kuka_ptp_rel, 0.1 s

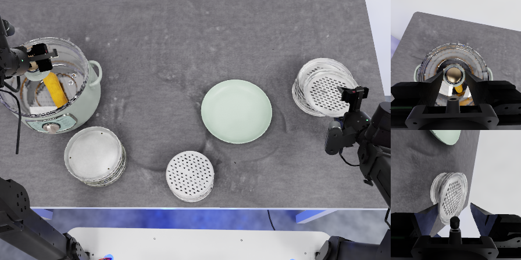R joints -18 84 36 14 -23 -105, 389 -360 101, 84 14 -52, 52 8 85, 75. L joints 13 104 99 -51 2 0, 454 408 201, 56 11 -82, 21 -98 2, 53. Camera -1 -3 884, 37 2 -93, 0 -100 -2

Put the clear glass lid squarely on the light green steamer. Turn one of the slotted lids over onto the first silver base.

R: PTP_REL {A1 -0.01, A2 -0.77, A3 0.98, A4 -1.98, A5 -0.05, A6 0.09}
R: GRIP(32.5)
L: PTP_REL {A1 0.03, A2 0.20, A3 1.47, A4 -1.49, A5 -0.02, A6 -0.02}
L: GRIP(87.6)
